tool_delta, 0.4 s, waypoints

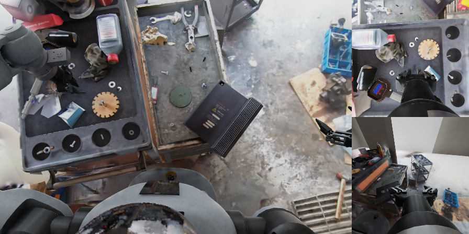R 447 688 191, -27 57 77, 94 -2 35, 102. L -356 845 324, 10 99 2, 16 1 -99, 25. Camera 868, 0 97 25, 100 0 0

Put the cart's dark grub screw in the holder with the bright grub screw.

L497501522500500505499
